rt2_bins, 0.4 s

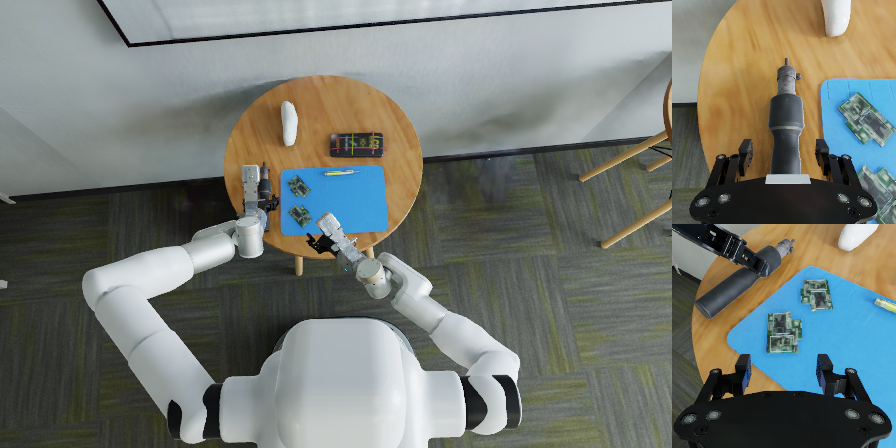R 422 49 75, 65 52 -56, 62 -78 0, 51. L 526 209 51, 65 2 -76, 3 -100 0, 59. Camera 51 -5 1319, 30 1 -95, -3 -100 -2

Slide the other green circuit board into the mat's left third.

0 128 128 128 128 128 128 71 105 127 161 128 128 128 37
